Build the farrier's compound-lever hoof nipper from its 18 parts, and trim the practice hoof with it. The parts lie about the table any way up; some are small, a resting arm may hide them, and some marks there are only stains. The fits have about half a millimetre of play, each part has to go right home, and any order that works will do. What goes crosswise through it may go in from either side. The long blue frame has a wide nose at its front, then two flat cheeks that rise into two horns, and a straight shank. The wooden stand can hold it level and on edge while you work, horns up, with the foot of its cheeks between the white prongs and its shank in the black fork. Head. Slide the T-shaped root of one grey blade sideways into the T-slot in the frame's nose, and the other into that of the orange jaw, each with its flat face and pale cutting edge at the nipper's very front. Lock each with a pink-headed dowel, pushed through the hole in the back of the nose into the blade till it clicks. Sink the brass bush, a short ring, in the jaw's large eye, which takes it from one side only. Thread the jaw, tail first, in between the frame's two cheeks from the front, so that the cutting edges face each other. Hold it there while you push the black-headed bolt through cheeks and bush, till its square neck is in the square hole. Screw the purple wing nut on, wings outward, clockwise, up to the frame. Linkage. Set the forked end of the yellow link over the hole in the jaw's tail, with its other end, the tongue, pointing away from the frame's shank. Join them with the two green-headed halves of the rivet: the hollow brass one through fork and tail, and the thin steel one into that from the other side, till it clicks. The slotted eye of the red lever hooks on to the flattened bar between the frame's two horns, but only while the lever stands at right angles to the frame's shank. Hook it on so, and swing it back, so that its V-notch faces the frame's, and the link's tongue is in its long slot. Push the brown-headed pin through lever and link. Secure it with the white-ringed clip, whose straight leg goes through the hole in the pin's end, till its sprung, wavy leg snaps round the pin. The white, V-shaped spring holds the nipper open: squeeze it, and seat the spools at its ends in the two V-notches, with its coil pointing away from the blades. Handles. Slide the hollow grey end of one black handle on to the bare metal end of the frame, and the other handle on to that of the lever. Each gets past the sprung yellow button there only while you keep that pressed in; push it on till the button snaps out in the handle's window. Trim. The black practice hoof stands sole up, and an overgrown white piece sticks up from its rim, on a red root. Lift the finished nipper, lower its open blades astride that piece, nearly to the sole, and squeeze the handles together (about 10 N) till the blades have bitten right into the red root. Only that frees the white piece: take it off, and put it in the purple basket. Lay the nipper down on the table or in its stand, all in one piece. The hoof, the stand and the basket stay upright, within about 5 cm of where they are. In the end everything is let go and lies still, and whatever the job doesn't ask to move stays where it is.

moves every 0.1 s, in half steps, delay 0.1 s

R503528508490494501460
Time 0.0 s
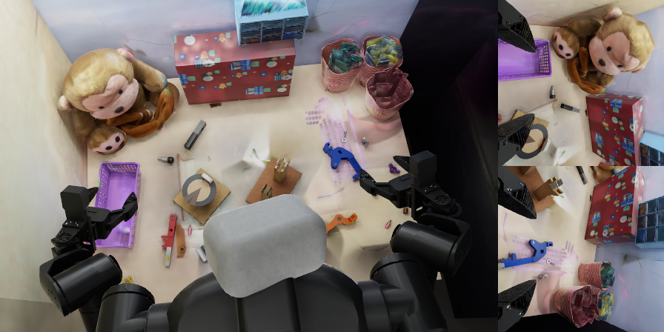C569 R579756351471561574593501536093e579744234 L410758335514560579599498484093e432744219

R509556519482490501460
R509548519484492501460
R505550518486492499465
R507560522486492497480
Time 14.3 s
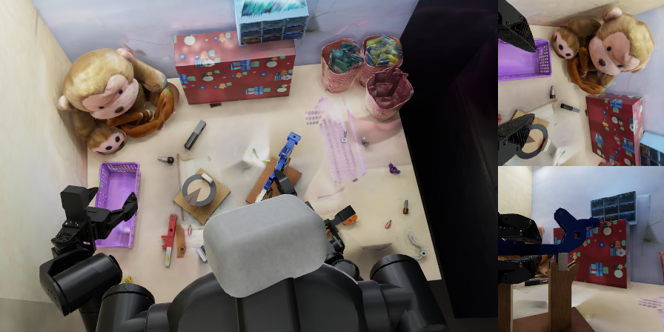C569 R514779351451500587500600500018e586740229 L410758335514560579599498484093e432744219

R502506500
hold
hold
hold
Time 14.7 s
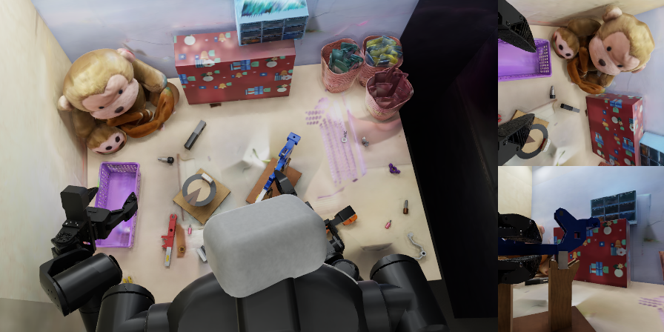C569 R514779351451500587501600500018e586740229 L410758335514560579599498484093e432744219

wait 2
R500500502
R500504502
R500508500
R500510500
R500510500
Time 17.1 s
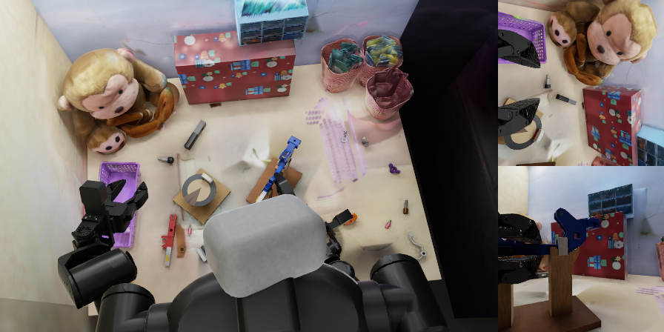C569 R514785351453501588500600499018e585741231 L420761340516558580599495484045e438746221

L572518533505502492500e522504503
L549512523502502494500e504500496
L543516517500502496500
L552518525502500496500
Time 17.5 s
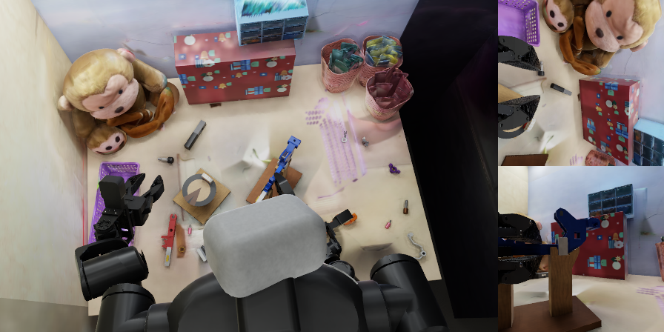C569 R514785351453501588500600499018e585741231 L431763345518556581598492484038e442747222

L572520533505502492500
L549514521502502494500e502500500
L547514519500500494500e494500500
L549516523502500496500
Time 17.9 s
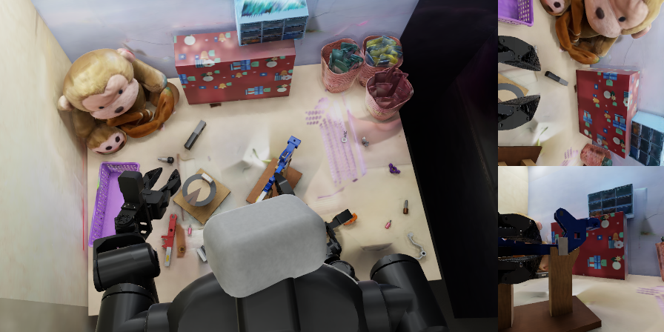C569 R514785351453501588500600499018e585741231 L441766351520553582598489484038e446747223

L570520531503502492500
L549514521
L549512521502502496500e492502505
L556514528504500496500e490502505
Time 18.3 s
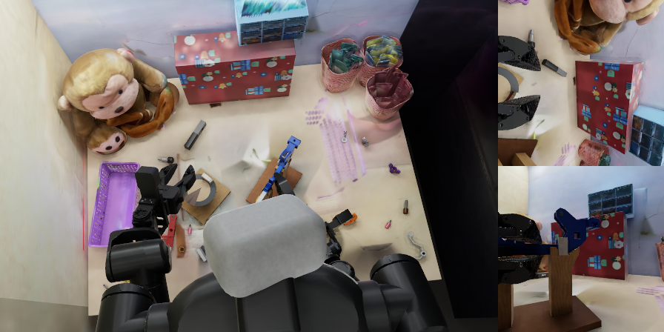C569 R514785351453501588500600499018e585741231 L451769355522552583598485484038e449748224

L566522528502502494500
L547514519502502494500
L549510519502502496500
L559514522502502496500e487504515
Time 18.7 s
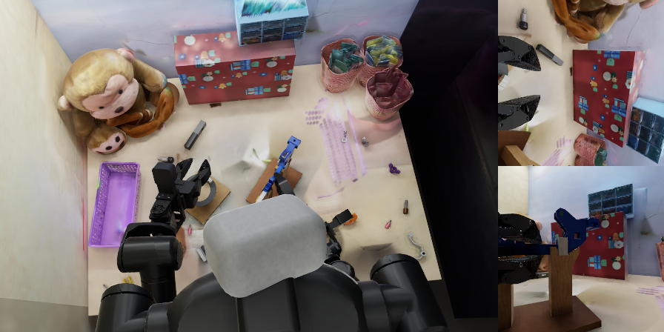C569 R514785351453501588500600499018e585741231 L461772360523549584597483483038e449748226

L577514525502506494500e481504519
L543514515
L550504505502508502500
L562500502504510504500
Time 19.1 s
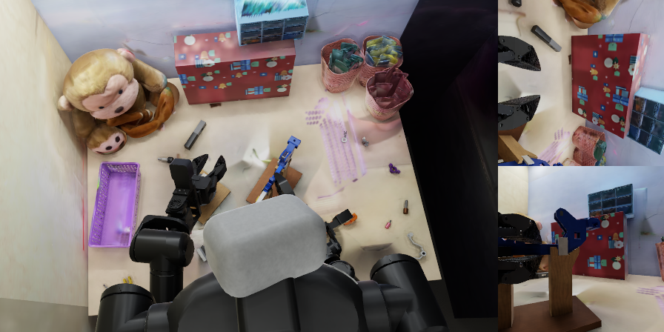C569 R514785351453501588500600499018e585741231 L472774364526547584596481480038e447749228

L580500499504514504500e467502518
L552502499502510502500e457502517
L547498493502512506500
L559492486501516510500
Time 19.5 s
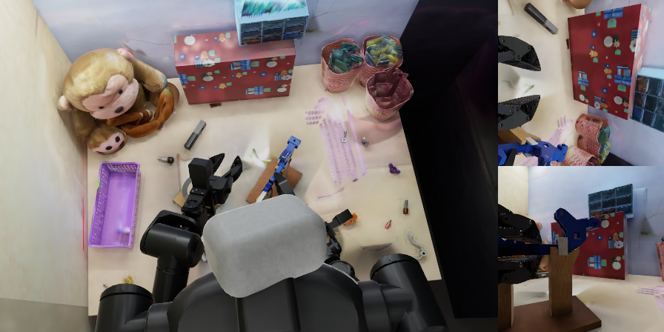C569 R514785351453501588500600499018e585741231 L484774364531546583595484473038e443749231

L577488481503520510500e468500528
L551488489504512506500e464500524
L549492489503514508500
L561492486503516510500
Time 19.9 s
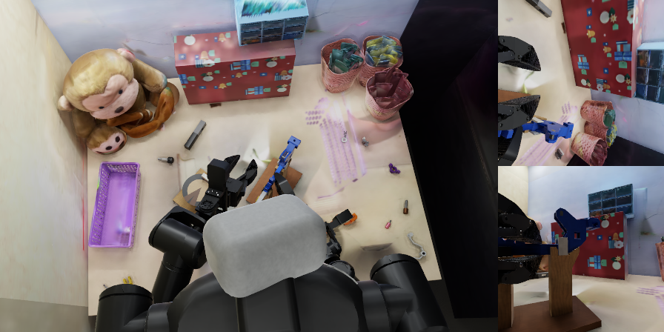C569 R514785351453501588500600499018e585741231 L496773361537547580593490464038e438749235

L575488481501520510500
L551490487502514506500e486500531
L549486491504512506500e486500533
L551492489503514508500
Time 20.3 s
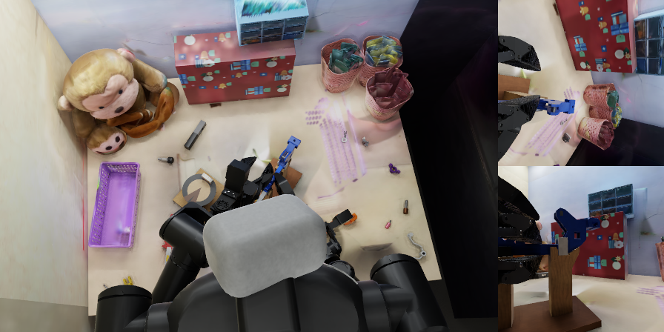C569 R514785351453501588500600499018e585741231 L507771358542549577589496454038e437749241

L557492486502516506500
L545494489502512506500
L534494494502508504500
L524502504
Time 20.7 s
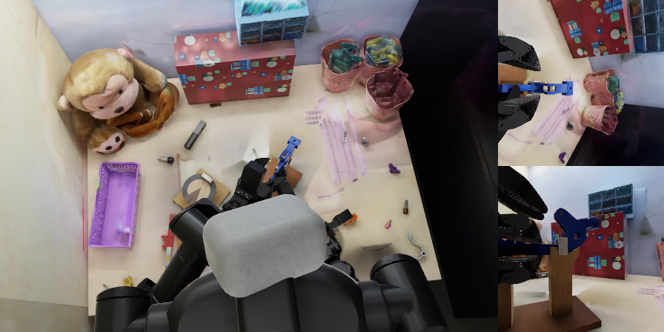C569 R514785351453501588500600499018e585741231 L516770356546549573584500446038e437749246

L513510513e492496526
L509510515e488496527
L505508514
L505508510
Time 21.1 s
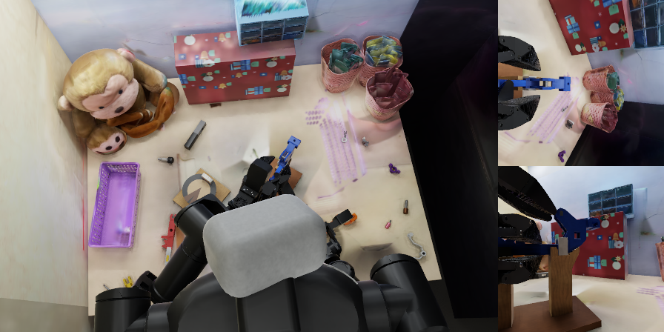C569 R514785351453501588500600499018e585741231 L519771358547549573584501446038e436749250

L505508508
L507506508
L507504508e491496521
L508502507e487494521
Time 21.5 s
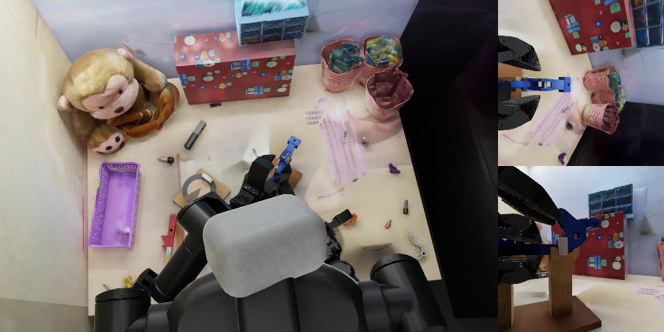C569 R514785351453501588500600499018e585741231 L520772359547550573584500446038e436749252

L500502506
hold
hold
hold
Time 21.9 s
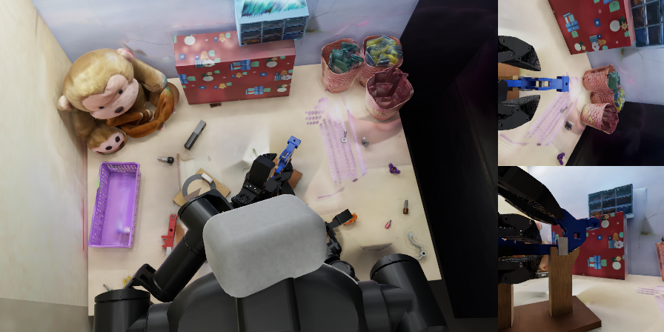C569 R514785351453501588500600499018e585741231 L521772360547549573584501446038e435748254

L506506506
L511510513
L511508515500500502500
L511504513
L509504511
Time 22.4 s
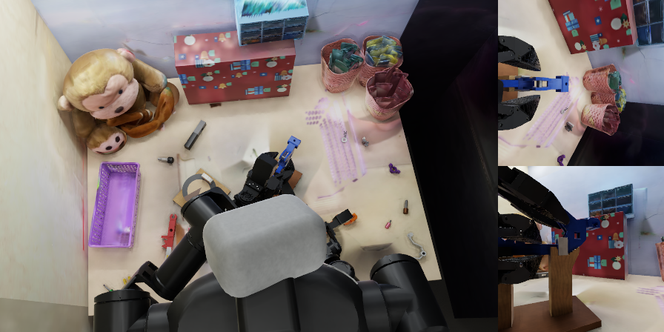C569 R514785351453501588500600499018e585741231 L522774362547550573584501446038e436748256

L507506508e491494521
L506502506e485494521
L501504508
L504506506
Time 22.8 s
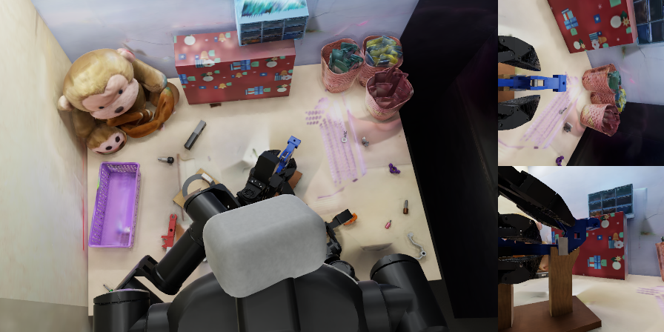C569 R514785351453501588500600499018e585741231 L523775364546550573584501446038e435747259

L505508508
L506502506
L504498502500500500462e491496511
L502498500500500500462e491496511
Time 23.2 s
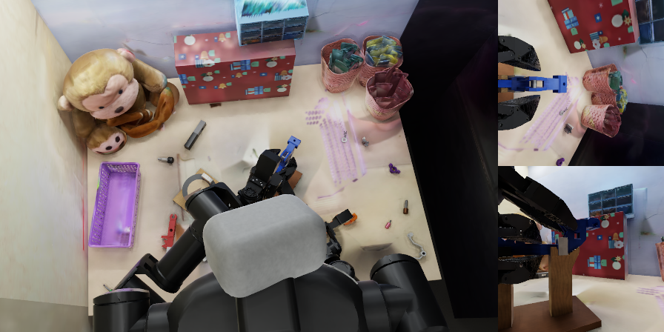C569 R514785351453501588500600499018e585741231 L524776365546550573584501446033e435747260

L498500502500500500472
L500502500500500500480
L500502500500500500480
L500500500500500500480
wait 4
R500500500500500500522
R500500500500500500522
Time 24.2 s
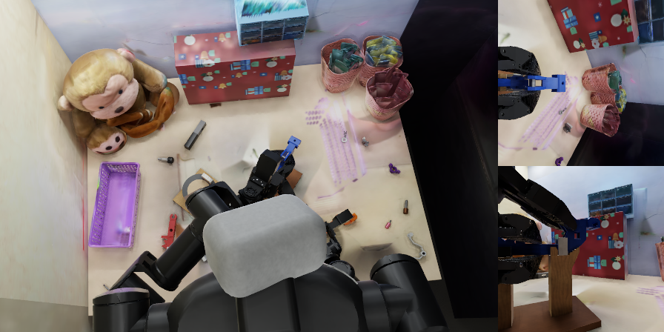C569 R514785352453501588500600499018e585742231 L524776365547550573584501446020e435747261

R500500500500500500519
R500500500500500500508
hold
hold
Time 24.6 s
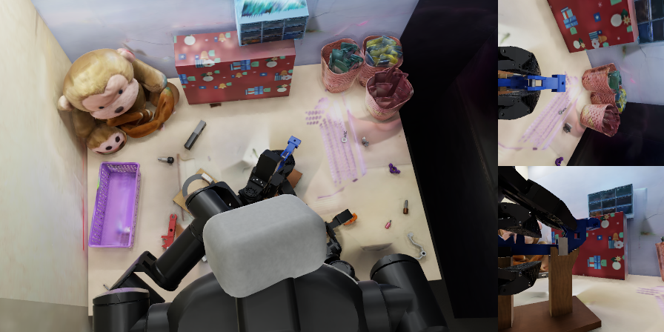C569 R514785352453501588500600499038e585742231 L524776365547550573584501446020e434747261

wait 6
L502502498500504500490
L502502498500508500490
L504500496500510500490
L504500496500510500490
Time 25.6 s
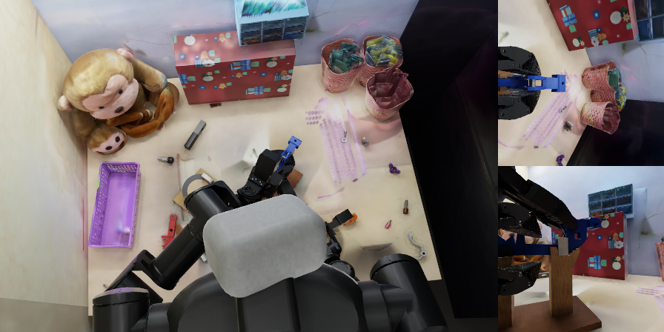C569 R514785352453501588500600499038e585742231 L524776365549550572582501443020e433746262

L504500496500510500490
L504500496500510500490e477488521
L504500496500510502490e477488521
L504500496500512502490
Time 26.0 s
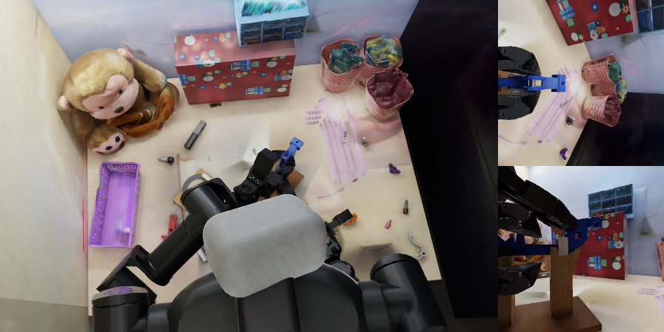C569 R514785352453501588500600499038e585742231 L525776364553550568578501438020e430745265

L504500498500508500490
hold
hold
hold
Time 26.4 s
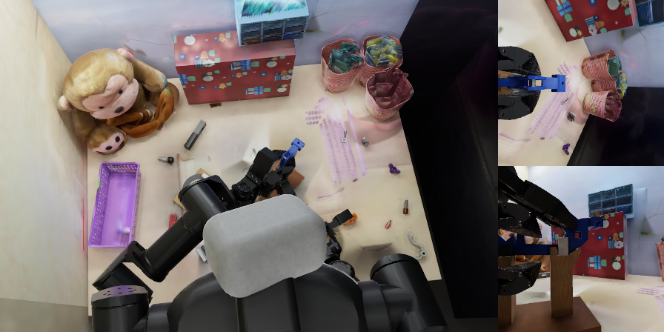C569 R514785352453501588500600499038e585741230 L526776364556550566576501435020e428743266

R507500486
R514500473
R535502460497500492500
R553504457495500486500
R550502463495500488500
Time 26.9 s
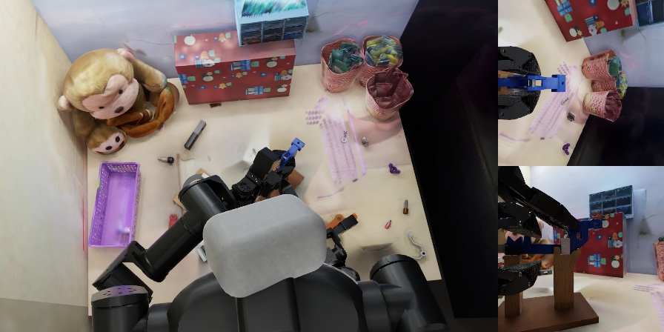C569 R518785346452504588503600497038e589738227 L526776364556550566576501435020e428743266

R551506487491498479500
R559508510488498469500
R570504527488498465500
R568504530488498467500
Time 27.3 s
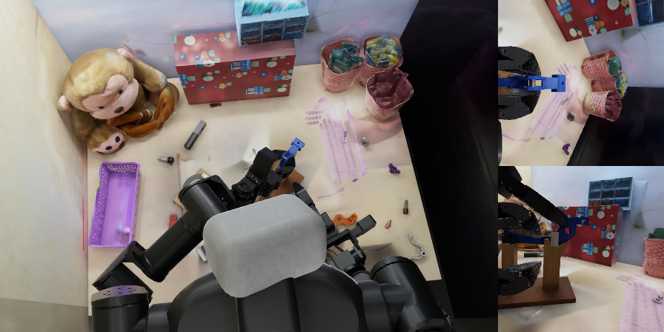C569 R530788344453519586521597489038e599732225 L526776364556550566576501435020e428743266

R566504536488498467500
R564502538488498467500e535482520
R538496527493498480500e517490511
R542496531495498480500
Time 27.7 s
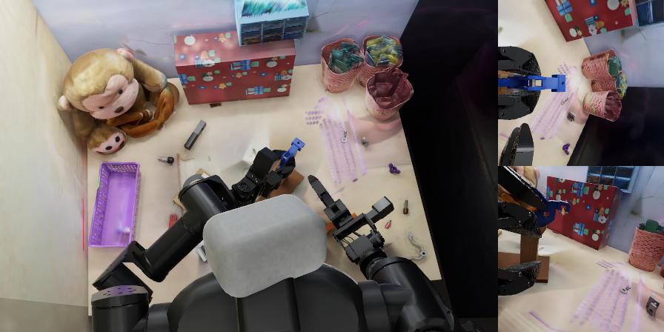C569 R542790350458538583542589481038e608728229 L526776364556550566576501435020e428743266

R552508533490498473500
R544496533495500480500
R538496533493498480500
R548508533488496473500
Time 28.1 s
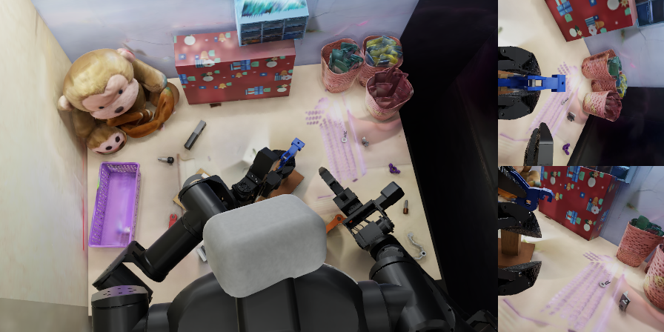C569 R551791356464549579556579476038e612726234 L526776364556550566576501435020e428743266

R542494537495498480500
R542496535495498480500
R552510533488498473500
R542500533493500480500e508498531
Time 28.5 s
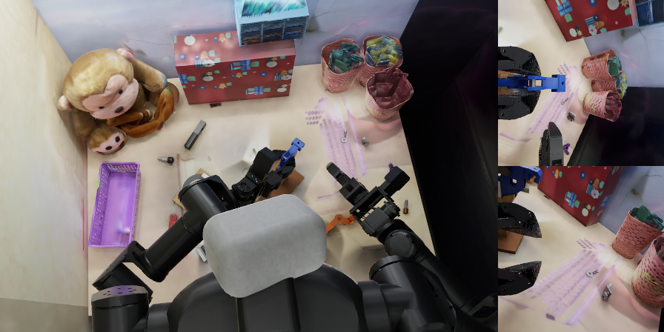C569 R560793361472561574569567472038e617724241 L526776364556550566576501435020e428743266

R540498537493498480500e504502532
R550510535488498471500
R542496537495500480500
R536498532495498480500
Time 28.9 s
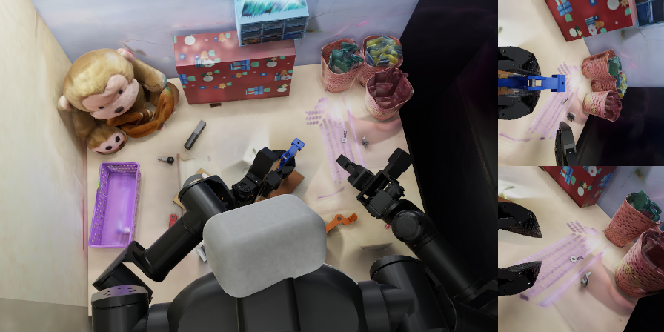C569 R569794368483569570580552468038e619723249 L526776364556550566576501435020e428743266

R546512529488498471500
R553504542488498467500
R544500539490498471500
R528500528493498480500
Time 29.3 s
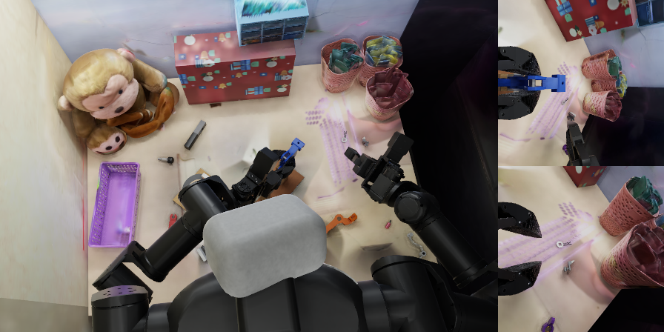C569 R578796373496577564588532466038e620722258 L526776364556550566576501435020e428743266

R523500522493498484500
R523504518491498481500
R521500517493498484500
R515500515497498488500
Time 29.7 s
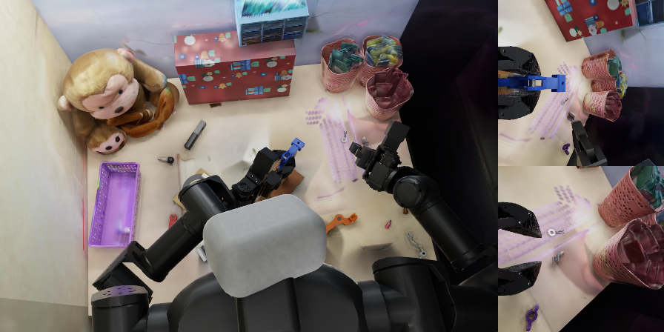C569 R584797377506581559592518466038e619722266 L526776364556550566576501435020e428743266

R509502511499500492500
R508502507497500490500
R506502506495500490500
R505502508495498490500
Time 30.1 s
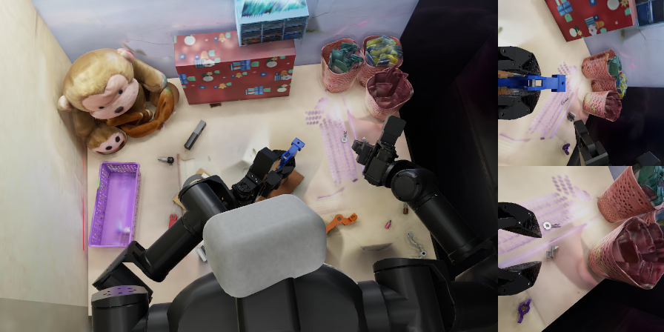C569 R586797379513581557594509466038e618722269 L526776364556550566576501435020e428743266

R505502508495498488500
R506502506495500488500
R502500506497500492500
hold
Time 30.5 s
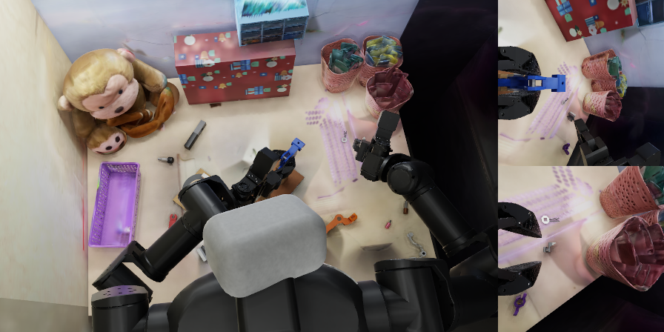C569 R588797380519582554594500467038e616723273 L526776364556550566576501435020e428743266

hold
hold
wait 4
R501518512
R501530520502500498500
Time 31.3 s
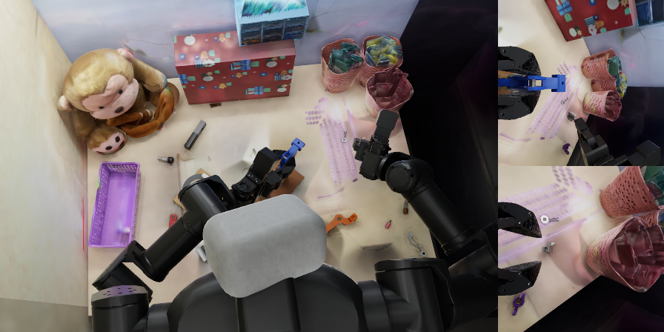C569 R588798381520582554594499467038e615723274 L526776364556550566576501435020e428743267

R499530518
R499524514
R503518514
R503516512
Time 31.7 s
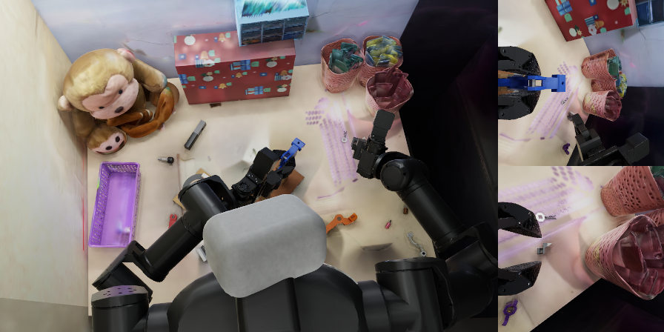C569 R589803384521581554594498467038e612725276 L526776364556550566576501435020e428743267

R501512510
R501510508
R501508508
R501508508
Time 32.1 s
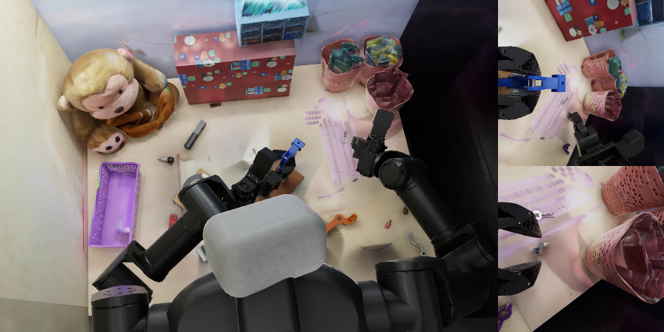C569 R589806386521581554594498467038e611726278 L526776364556550566576501435020e428743267

R501508508
R500508506
R500506504
R498502504500500500462
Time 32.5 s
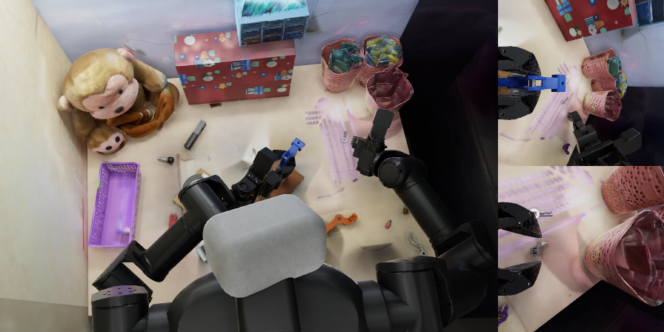C569 R590807387521581554594498467038e610727279 L526776364556550566576501435020e428743267

R500500502500500500462
R500500502500500500471
R500500500500500500481
R500500500500500500481
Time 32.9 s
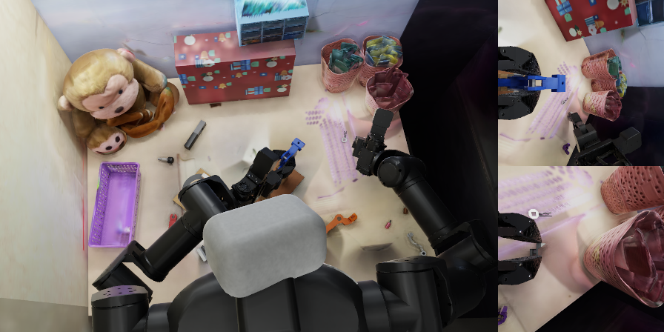C569 R590807388521581554594498466019e610727279 L526776364556550566576501435020e428743267

R500500500500500500481
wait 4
R500480500
R498460500
R493430488500506506490
R486416473497510512490
R473422454495514518490
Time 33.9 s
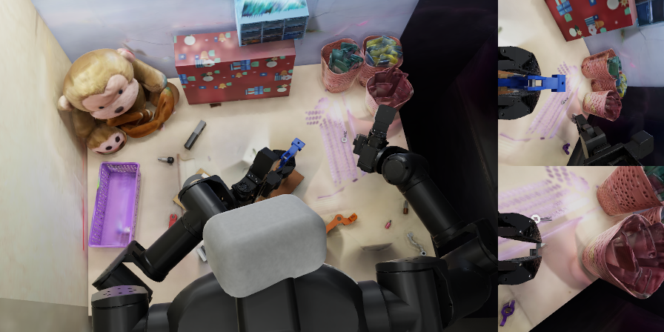C569 R588799385520583552593500464019e612725277 L526776364556550566576501435020e428743267

R468432438493518522490
R463444427492518524490e511506449
R465446426494516524490e510506443
R468458434494512524490
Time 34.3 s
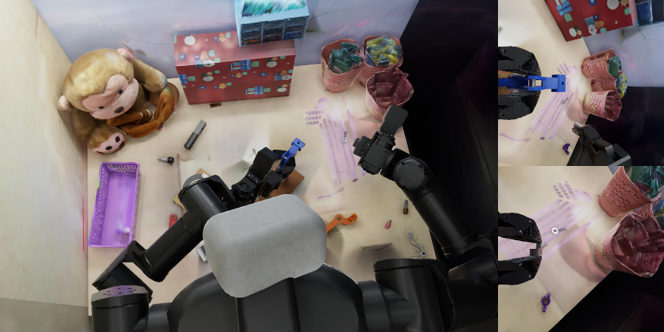C569 R581785372513588545587512452019e616724270 L526776364556550566576501435020e428743267

R477470446497510520490
R485478459497508516490
R486482465497506512490
R493488482500504506490e517482487
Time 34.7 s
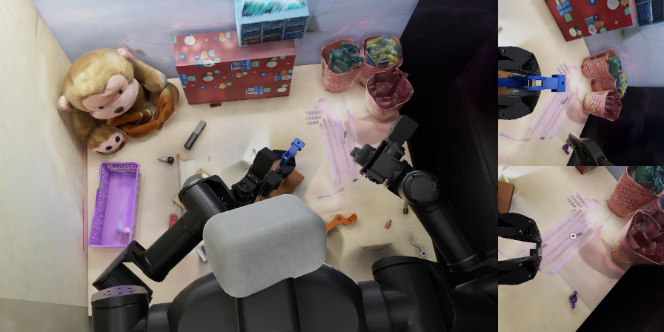C569 R576780362504591542582521446019e618724262 L526776364556550566576501435020e428743267

R493500486500502506490e519480487
R493508482500500506490
R493510480499502508490
R497504486500502506490
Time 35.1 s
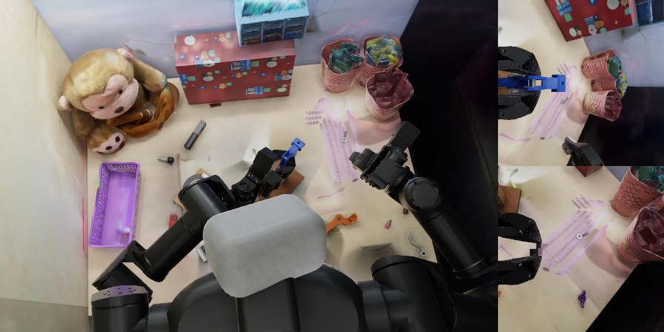C569 R575780358500591541580525445019e620722259 L526776364556550566576501435020e428743267

R495502488500502506490
R495502492e510488493
R495502492500502504490e512484495
R495504490500500504490
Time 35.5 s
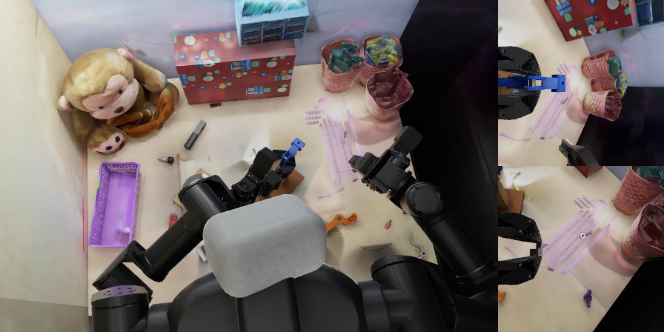C569 R574781356498591541578528443019e621721256 L526776364556550566576501435020e428743267

R495504488500500504490
R498502494
hold
hold
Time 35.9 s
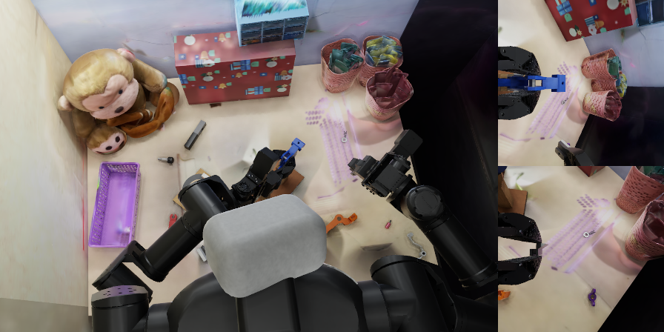C569 R573782354496591541577529443019e621720255 L526776364556550566576501435020e428743267

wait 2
R496486502497508512490
R492472501494516524490
R492466505494520526490
R490466507494520526490
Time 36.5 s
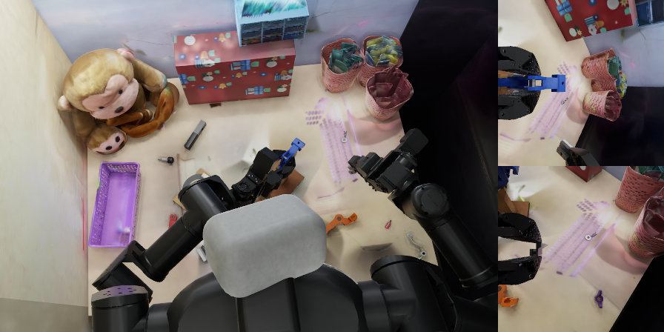C569 R572778355489591539569535437019e621721254 L526776364556550566576501435020e428743267

R486470507494520528490
R485470509496522528490e498502496
R484476507494520528490e500500496
R484480505494518526490
